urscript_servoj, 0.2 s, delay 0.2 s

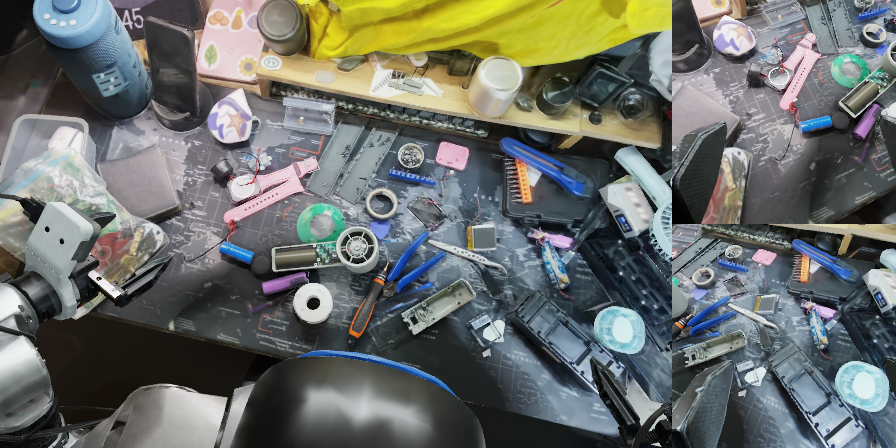R joints 29 -37 -70 -47 35 67 69, 160 -276 203, 74 35 -57, 39 -92 -6, 82. L joints 23 42 71 -48 -18 74 -82, 161 276 189, 72 -35 -60, -40 -92 6, 82. Camera 86 26 737, 26 6 -96, 23 -97 0
servoj([0.5022, -0.6490, -1.2275, -0.8128, 0.6115, 1.1740, 1.1959]) # right
rq_move(0) # right
servoj([0.4017, 0.7292, 1.2406, -0.8395, -0.3171, 1.2831, -1.4366]) # left
rq_move(0) # left

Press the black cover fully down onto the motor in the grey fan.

servoj([0.3701, 0.7455, 1.1641, -0.8343, -0.3141, 1.2834, -1.4185]) # left
